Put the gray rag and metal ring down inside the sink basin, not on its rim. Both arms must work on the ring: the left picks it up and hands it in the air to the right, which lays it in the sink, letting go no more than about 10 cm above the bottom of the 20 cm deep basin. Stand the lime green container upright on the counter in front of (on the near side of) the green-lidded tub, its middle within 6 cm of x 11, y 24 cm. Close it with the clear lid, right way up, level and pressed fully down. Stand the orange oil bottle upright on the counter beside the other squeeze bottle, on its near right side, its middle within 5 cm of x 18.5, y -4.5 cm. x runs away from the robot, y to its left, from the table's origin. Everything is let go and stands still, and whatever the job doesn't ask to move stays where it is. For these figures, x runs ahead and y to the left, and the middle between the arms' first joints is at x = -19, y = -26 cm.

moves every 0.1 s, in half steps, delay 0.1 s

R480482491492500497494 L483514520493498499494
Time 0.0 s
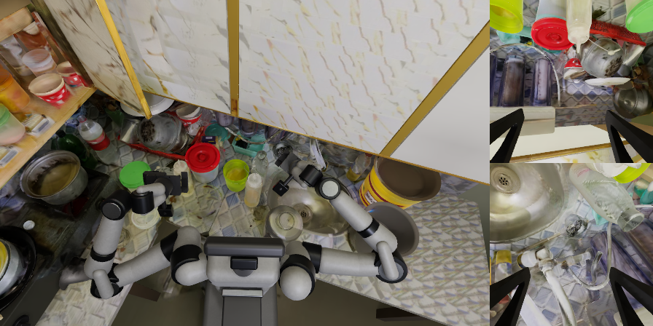C558 R551706376501583556422466552089e611693286 L444688359500561579400499501089e403711278

R458462483485498493494 L463526542484496496494
R444446480483494489488 L451532553480494497488
R456446478485496490488 L456530549482496498488
R472452477482500496488e488432534 L457532548480496497488e487456515
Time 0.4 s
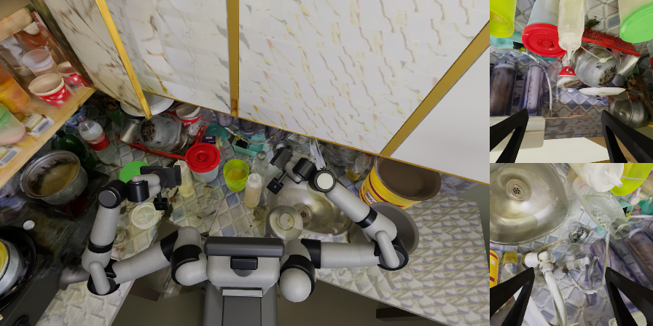C558 R545700373504589546421475556076e610685294 L437693366499568573400501497076e401708280

R479450479483502497488e488434525 L454532548479494498488e489454517
R486454483487502496488 L454536548476492498488
R489464486492502497488 L456540549475492500488
R494478489492502500490 L456532543479490501491
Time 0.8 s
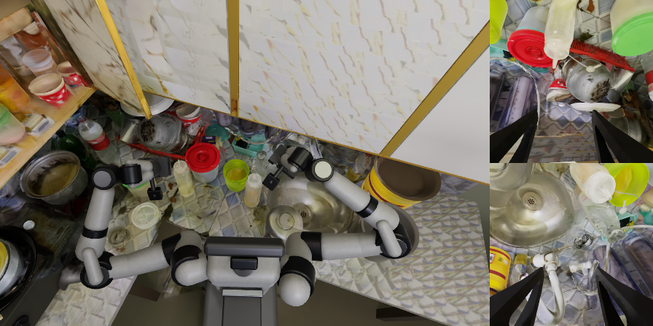C558 R542693369506594534421483559056e608674299 L428699376499578562400505492057e399701285

R494476486492502500494 L453528541479488501495
R494472483490502499500 L449530542475486500500
R494474486493502499500 L460522531480490500500
R497470486494504500500 L464520527480490500500
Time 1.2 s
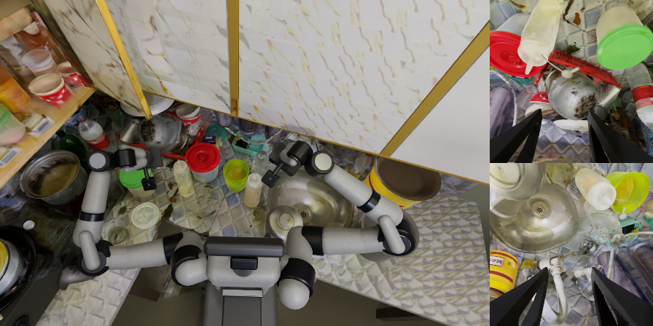C558 R541690367506596526423488562048e607666299 L418706384495587549402505482050e398695292

R499470479490504501500 L457524531475486500500
R500468477487506504500 L445528532472478503500
R497460477490506504500 L453518526475478503500
R497464477489506503500 L457512517477476503500
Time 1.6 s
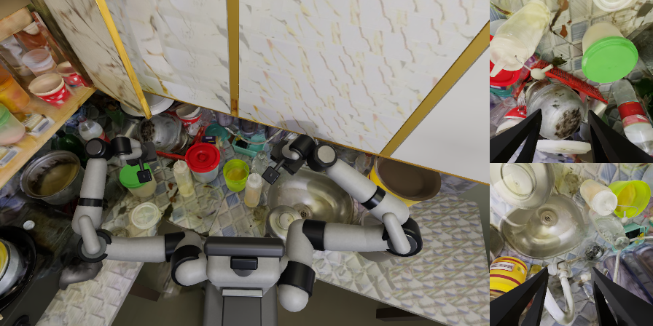C558 R541685364504599516426492567048e606658297 L410712388492594532404502471050e399688299

R499468476487506504500 L456514512477474503500
R499470476487506504500 L462504507480476503500
R497470475487506507500 L463496505483476506500
R499472473486506508500 L462498498484474504500
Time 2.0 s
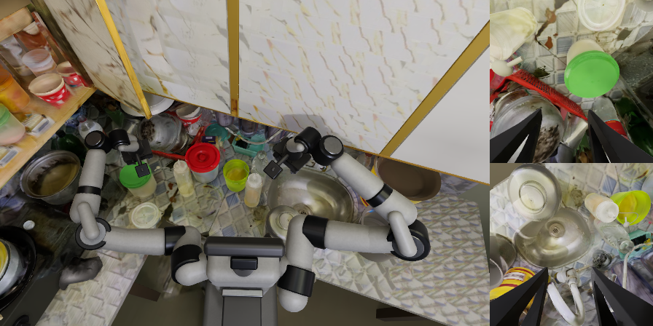C558 R542681360499600505431496572048e604650292 L402717389488598513411495455050e399680304

R500474472486508508500 L460502491484472504500
R497476472486510511500 L462504484484470504500
R497478472486510514500 L465502478486468506500
R499484473484512515500e488476465 L469500477489470506500
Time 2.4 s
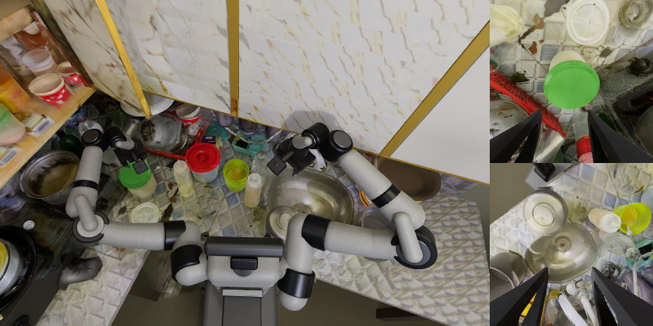C558 R542677355489599492436499577048e601644287 L395721386486599497422488439050e400673305

R496486473487512515500e492484466 L475500477490474504500
R492490477491512514500 L478504477493476504500e503468486
R490494482493512515500 L478506474493478504500
R490498484494510520500e478474457 L482504476497478503500
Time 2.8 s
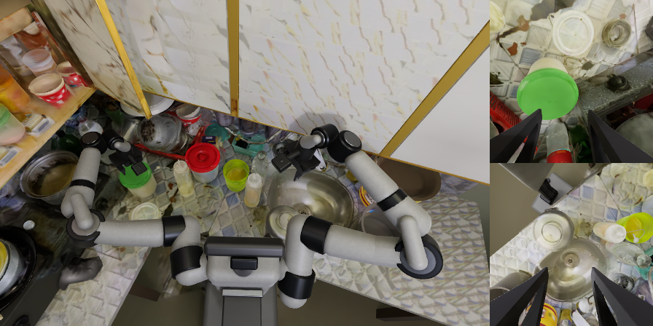C558 R542676351477596483444501583048e600641281 L390724380485598485435479427050e401666304

R490500484494512520500e468466450 L480504474500476503500e521436487
R492506483494516520500 L476512462499472504500e530422488
R487512482494518523500 L468514450496468507500
R485518484494518525500 L468522445497466506500
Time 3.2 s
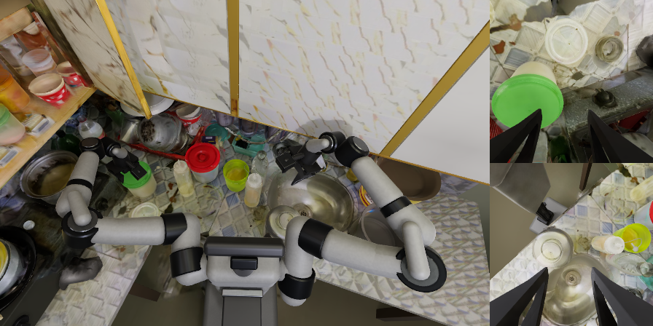C558 R541679348459589480453499588048e596637274 L387728373489597480449477417050e404657301

R483516486497518525500 L471526445500466506500
R489510491498512516500 L476512464500480506500
R489512494500510514500 L476512467503482506500
R483518494501514521500 L473524459506474503500
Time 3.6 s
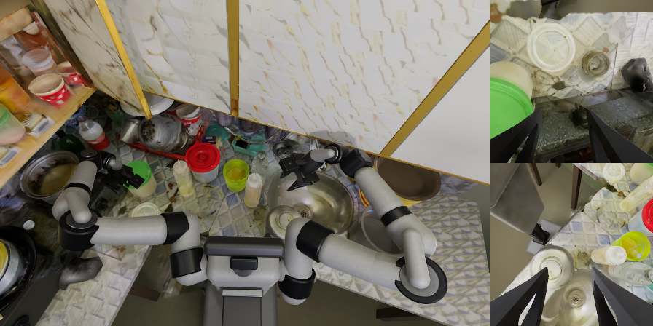C558 R538683346444581481463496593048e593635268 L384734364492597477466475409050e407650298

R486518491498512518500 L474524453501476504500
R487514496503510514500 L478524460503480503500
R484516498503512517500 L476530459507478504500
R486520494500510514500 L472528455504476504500
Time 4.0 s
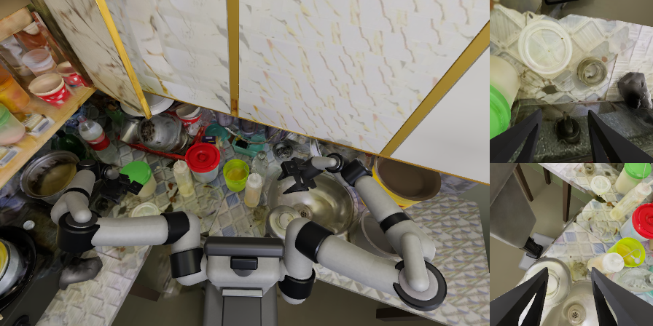C558 R536687345433573486473493596048e591635265 L381741356496598478481478404050e409647296

R486512497503506511500 L476532456504478504500
R482512498504506513500 L476540456508478503500
R484514498503508511500 L475538452506478503500
R483514500503508511500 L473538456507478504500
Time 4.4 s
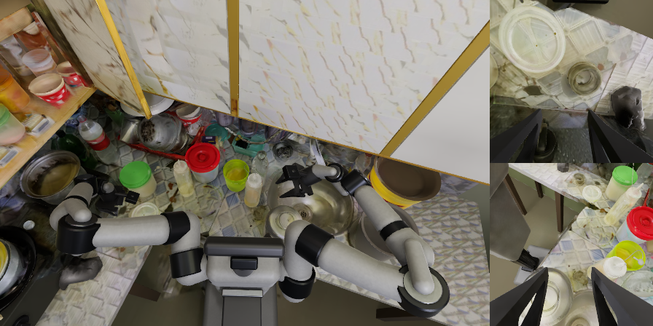C558 R534692344425565491480492598048e593639263 L377749347498598482497481402050e410646294

R483516500503508514500 L473544459510478504500
R482518498503508514500 L475548452507478501500
R480518500504508516500 L476550453508480500500
R479520501506510517500 L473550459513480502500e494514508
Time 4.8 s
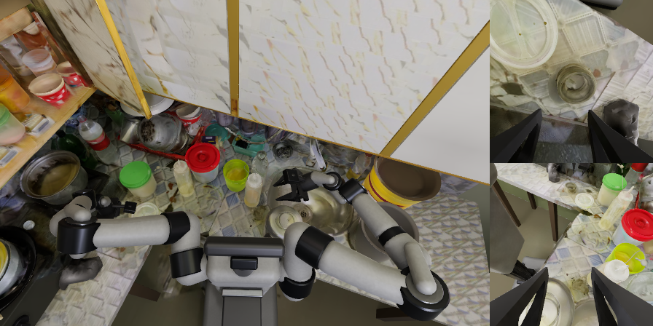C558 R532696344419558496489490599048e595642263 L374758339500599488511488401050e410647294

R480522500504510516500 L475550457510480501500e493516510
R486510500504504510500 L483532469504486501500
R486506500506504509500 L479522476503488503500
R486510503506506509500e510520499 L485524484506490503500
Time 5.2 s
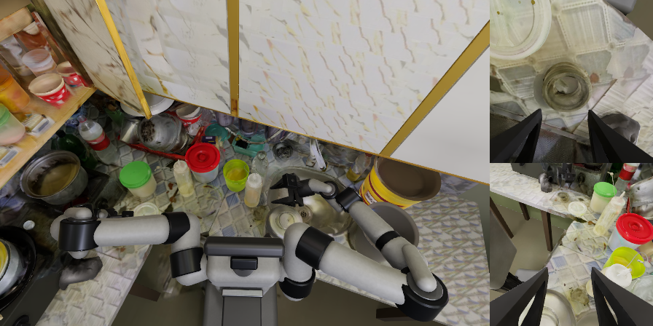C558 R529701344413550502496489599048e596645263 L371767333501600494521494403050e409650295

R487512501503506509500e511522500 L485528476504490501500
R491504506506502506500 L489526477503492500500
R494504506504502504500 L487518484503492500500
R494504503503502506500 L490514487503494500500
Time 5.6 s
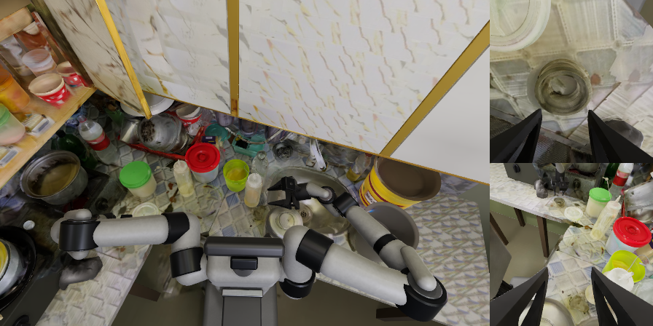C558 R527703344411546505499488599048e597647263 L369771331501600497527497404050e407652296

R494504503501504504500 L492512489503494500500
R496508501e506516497 L493512487
R494508500501502504500e506518497 L493510487501496501500
R496500504506500503500 L493510487501496501500
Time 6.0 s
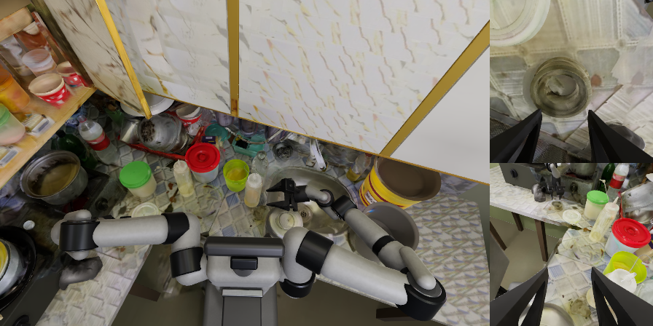C558 R526706344410542507502489599048e598649263 L368774329501600499530499405050e407654296

R494494506506500503500 L492508489
L493504493
L494502494
L497502494
